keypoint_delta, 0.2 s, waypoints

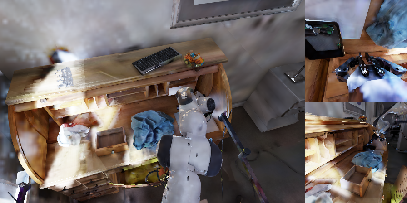R 195 1013 712, -34 78 52, -92 -15 -37, 18. Camera 1334, 0 80 60, 100 -1 0

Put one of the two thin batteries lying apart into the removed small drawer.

R533512520498499500490493500
